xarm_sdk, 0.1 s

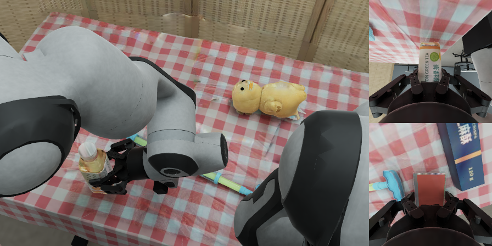R 299 -258 12, 0 -1 -100, -39 -92 1, 85. L 301 197 110, -12 88 -46, -99 -14 -1, 56. Camera -54 -105 927, 55 13 -83, 24 -97 0
right.set_servo_cartesian([298.8, -258.1, 11.7, 179.7, -0.2, -23.2])
right.set_gripper_position(845)
left.set_servo_cartesian([300.5, 196.8, 109.6, -178.3, 62.8, -80.3])
left.set_gripper_position(557)

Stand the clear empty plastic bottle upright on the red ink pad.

right.set_servo_cartesian([299.0, -258.1, 11.7, 179.6, -0.1, -23.1])
right.set_gripper_position(850)
left.set_servo_cartesian([296.4, 202.2, 98.5, -179.8, 64.1, -81.7])
left.set_gripper_position(158)
